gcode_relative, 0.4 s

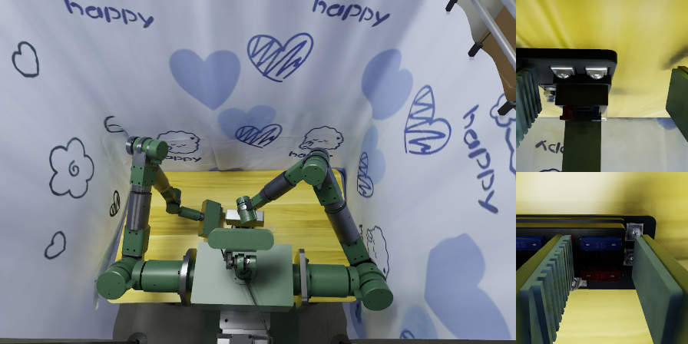R 266 23 36, 1 0 -100, -3 -100 -1, 32. L 280 86 22, 0 -80 -60, 100 0 0, 66. Camera -158 -47 1252, 50 2 -86, 3 -100 -1

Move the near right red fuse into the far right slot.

T1 G91 G1 X-1.7 Y0.2 Z-1.9 A-0.2 B0.1 C0.1 S8.3
T2 G91 G1 X0.0 Y0.0 Z0.0 A0.0 B0.0 C0.0 S66.5
